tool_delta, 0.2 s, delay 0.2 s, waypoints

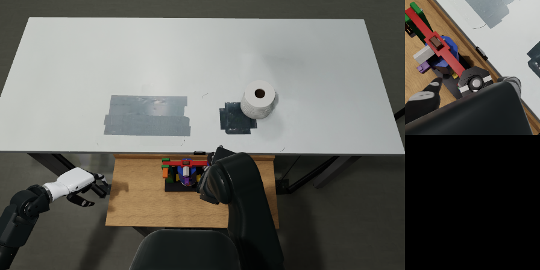R 36 973 385, -36 85 40, 65 -8 76, 70, tips -15 66 196, -7 148 189, -19 101 133, -40 110 125, -61 122 120. L -336 970 263, 68 63 -37, 49 -2 87, 61, tips 62 76 159, 54 169 157, 50 112 118, 72 114 107, 94 120 97. Camera 1145, 0 90 44, 100 0 0

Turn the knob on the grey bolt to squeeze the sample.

R496505498519503471505t500500500i500499500 L500500500500500500504t500502500i500499500m500500500r500500500
